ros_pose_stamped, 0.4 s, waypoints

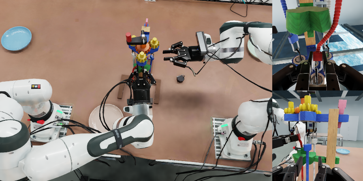R 262 -89 330, -15 99 -1, 99 15 -1, 36. L 175 29 358, 97 12 21, -13 99 3, 21. Camera -283 21 1153, 39 2 -92, 8 -100 1
right_pose: {position: {x: 0.2618, y: -0.0893, z: 0.3299}, orientation: {x: -0.465, y: -0.535, z: -0.456, w: 0.538}}
right_gripper: {position: 0.0363}
left_pose: {position: {x: 0.1752, y: 0.0287, z: 0.3582}, orientation: {x: -0.029, y: 0.627, z: 0.063, w: 0.776}}
left_gripper: {position: 0.0214}

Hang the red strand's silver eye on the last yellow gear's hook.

right_pose: {position: {x: 0.2614, y: -0.0889, z: 0.3299}, orientation: {x: -0.465, y: -0.533, z: -0.457, w: 0.540}}
right_gripper: {position: 0.0357}
left_pose: {position: {x: 0.1589, y: 0.0258, z: 0.3594}, orientation: {x: -0.033, y: 0.627, z: 0.070, w: 0.775}}
left_gripper: {position: 0.0001}
